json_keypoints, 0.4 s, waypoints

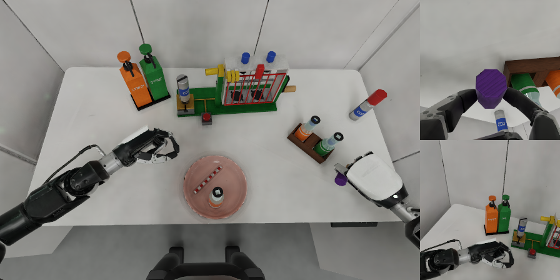R 309 -406 102, 43 -21 -88, 67 72 16, 26, tips 5 125 183, 7 174 178, 0 118 110, -25 125 117, -49 124 113. L 358 69 157, -32 -92 -21, 93 -35 10, 0, tips 1 144 181, 3 156 179, 10 119 114, 34 124 118, 58 125 113. Camera 151 2 717, 40 -3 -92, -2 -100 3
{"right": {"points": [256.6, -380.6, 207.5, 293.0, -422.7, 98.7, 324.2, -389.1, 106.0], "thumb": [5.4, 124.8, 183.2], "index": [7.2, 174.1, 177.6], "middle": [0.3, 117.5, 110.1], "ring": [-24.8, 124.8, 116.8], "little": [-48.8, 123.8, 113.4]}, "left": {"points": [395.9, 180.0, 182.8, 366.9, 65.7, 158.1, 348.3, 72.6, 156.0], "thumb": [1.0, 144.3, 180.6], "index": [2.5, 156.4, 178.8], "middle": [9.7, 119.3, 113.6], "ring": [34.5, 124.1, 117.9], "little": [58.3, 125.3, 112.7]}}

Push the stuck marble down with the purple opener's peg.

{"right": {"points": [328.1, -442.6, 291.2, 354.3, -445.6, 173.7, 371.3, -436.4, 179.0], "index": [7.2, 174.0, 177.6]}, "left": {"points": [460.4, 241.0, 249.6, 450.9, 130.6, 202.6, 432.0, 135.7, 198.6]}}
